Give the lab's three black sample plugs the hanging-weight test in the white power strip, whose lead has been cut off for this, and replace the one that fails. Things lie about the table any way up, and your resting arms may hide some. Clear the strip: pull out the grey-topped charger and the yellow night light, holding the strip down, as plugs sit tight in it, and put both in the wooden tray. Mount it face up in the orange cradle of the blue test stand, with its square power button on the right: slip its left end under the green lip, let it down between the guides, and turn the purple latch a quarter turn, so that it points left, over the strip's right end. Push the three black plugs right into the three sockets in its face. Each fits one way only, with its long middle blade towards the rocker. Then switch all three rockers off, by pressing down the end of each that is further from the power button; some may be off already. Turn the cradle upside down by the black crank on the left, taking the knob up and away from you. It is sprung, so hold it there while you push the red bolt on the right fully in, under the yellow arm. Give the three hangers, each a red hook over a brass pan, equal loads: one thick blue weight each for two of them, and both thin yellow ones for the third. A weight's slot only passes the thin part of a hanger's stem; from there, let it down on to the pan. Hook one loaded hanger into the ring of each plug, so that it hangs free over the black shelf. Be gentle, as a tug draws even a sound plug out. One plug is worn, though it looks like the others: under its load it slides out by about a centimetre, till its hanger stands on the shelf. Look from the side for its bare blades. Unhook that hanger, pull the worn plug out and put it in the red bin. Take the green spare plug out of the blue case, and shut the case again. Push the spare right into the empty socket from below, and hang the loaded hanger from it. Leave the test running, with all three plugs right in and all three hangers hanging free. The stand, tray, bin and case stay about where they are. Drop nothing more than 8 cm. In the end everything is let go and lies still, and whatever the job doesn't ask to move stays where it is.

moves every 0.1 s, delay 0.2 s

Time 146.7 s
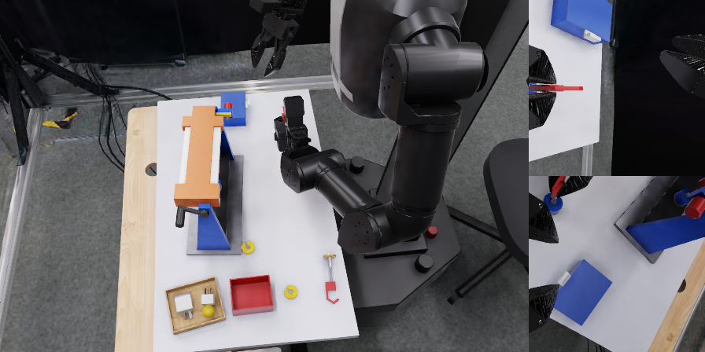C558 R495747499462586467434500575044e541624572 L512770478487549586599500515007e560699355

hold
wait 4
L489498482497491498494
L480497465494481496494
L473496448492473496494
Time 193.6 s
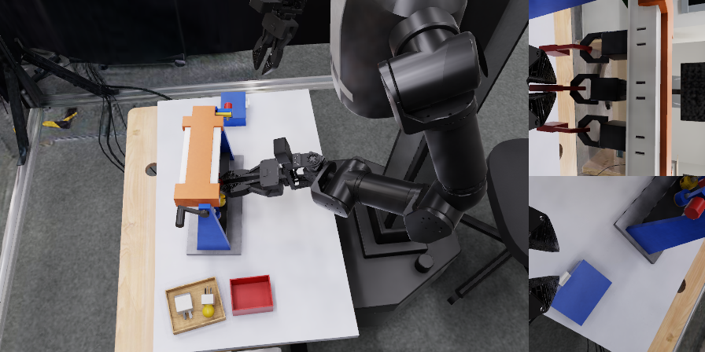C558 R495747499462587467434500575025e537622571 L468758411403524498497500600007e590699369

L516498502
L512497502
L510496501e503497492
L510496501e503497492
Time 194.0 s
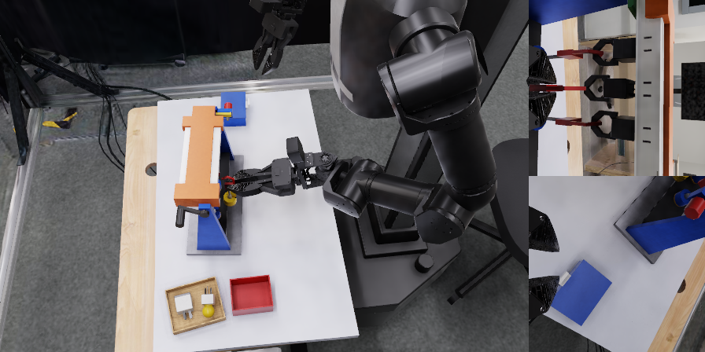C558 R495747499462587467434500575025e537622571 L475758411403524498498500600007e593697368

L508497502
L507497502
L508497502
L508497501
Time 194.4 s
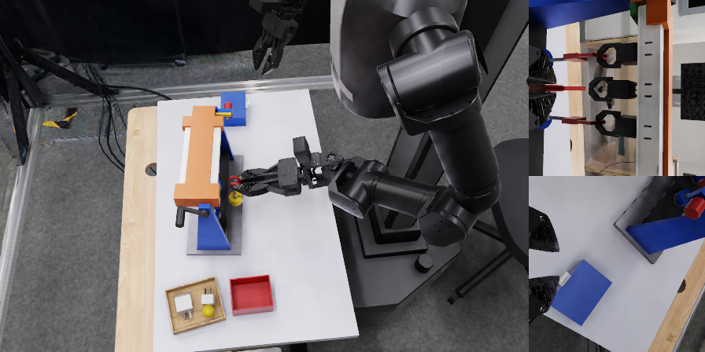C558 R495747499462587467434500575025e537622571 L479757411403524498498500600007e595696366

L506497501
L502497501
L500497502
L500497501
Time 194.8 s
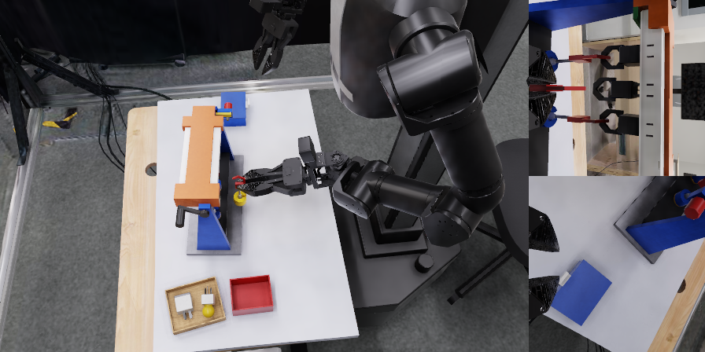C558 R495747499462587467434500575025e537622571 L481757411403524498498500600007e596695365

L500498501
L500498501
L499498501
L499498501
L500498501
L500498501
L499498501
L499498501
L500498501
L500498501
L499498501
L499498501
L500498501
L500498501
L499498501
L499498501
L500498501
L500498501
L499498501
L499498501
L500498501
L500498501
L511504491500504500494
L522511481500507500494
L534521469499510499494
L539523465499512499494
L531526471498509499494
